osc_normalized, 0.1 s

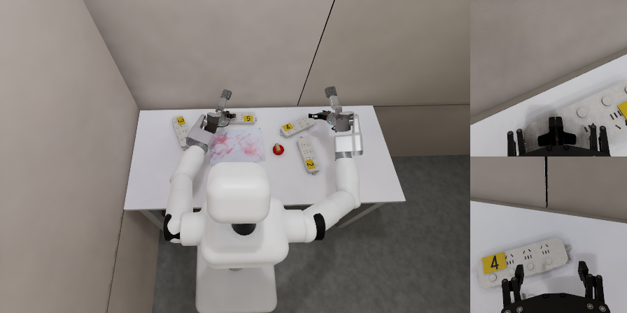R 633 -409 159, 68 16 -71, 24 -97 0, 72. L 725 56 48, 71 -27 -65, -37 -93 -1, 0. Camera -179 31 1250, 46 -1 -89, -1 -100 1

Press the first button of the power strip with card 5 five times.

[0.000, 0.000, 0.000, 0.000, 0.000, 0.000, -1.00, 0.000, 0.000, 0.000, 0.000, 0.000, 0.000, 1.00]
